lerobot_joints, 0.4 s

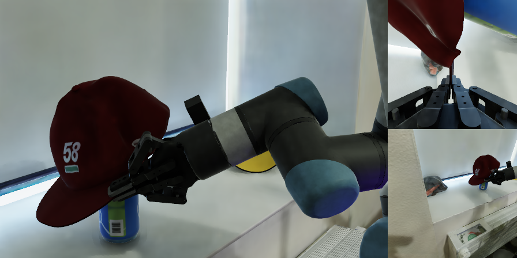R joints -232 -67 145 -197 -30 18, 517 -91 144, 83 35 -43, -29 -40 -87, 2. Camera 196 475 411, 34 -90 -27, -94 -35 0
{"j1.pos": -231.5, "j2.pos": -67.2, "j3.pos": 145.3, "j4.pos": -197.0, "j5.pos": -29.6, "j6.pos": 17.9, "grip.pos": 3}

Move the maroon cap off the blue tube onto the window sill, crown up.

{"j1.pos": -235.1, "j2.pos": -82.9, "j3.pos": 141.4, "j4.pos": -161.1, "j5.pos": -21.7, "j6.pos": 6.9, "grip.pos": 0}
